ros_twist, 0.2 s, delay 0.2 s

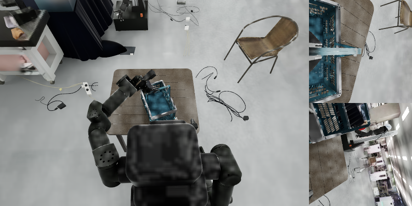R 432 -152 202, 100 5 -9, 2 -97 -22, 107. L 610 35 294, 22 -66 -72, -95 -31 0, 12. Camera -168 43 1356, 53 0 -85, -3 -100 -2

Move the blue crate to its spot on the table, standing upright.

right_twist: {linear: {x: 0.000, y: 0.000, z: 0.000}, angular: {x: 0.00, y: 0.00, z: 0.00}}
right_gripper: {position: 0.107}
left_twist: {linear: {x: -0.042, y: 0.135, z: -0.010}, angular: {x: 0.00, y: 0.00, z: 0.00}}
left_gripper: {position: 0.000}
